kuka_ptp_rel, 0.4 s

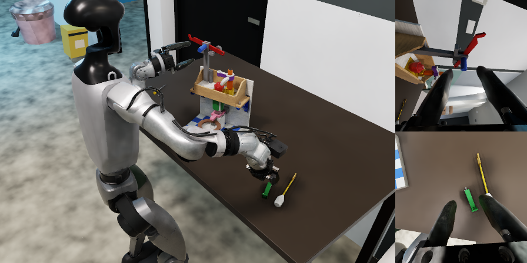R joints -30 -70 35 31 52 37 37, 300 -348 61, 46 15 -88, 27 -96 -2, 43. L joints -24 11 -40 -47 -74 -39 57, 303 48 305, 97 -16 16, -12 25 96, 43. Camera -293 -829 783, 47 65 -60, 81 -58 0

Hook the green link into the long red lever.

R: PTP_REL {A1 0.67, A2 -0.08, A3 -0.38, A4 0.23, A5 0.24, A6 -0.96, A7 0.71}
R: GRIP(42.6)
L: PTP_REL {A1 0.01, A2 0.22, A3 -0.13, A4 -0.02, A5 0.05, A6 -0.08, A7 -0.06}
L: GRIP(43.6)
